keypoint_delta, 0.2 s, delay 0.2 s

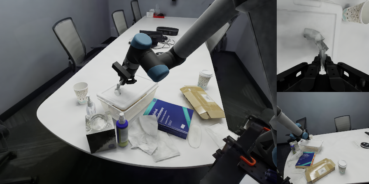R -70 438 696, -32 88 36, -72 -47 51, 7. Camera 619, 2 59 81, 100 -3 0

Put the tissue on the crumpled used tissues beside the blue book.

R501528501495498503506505496
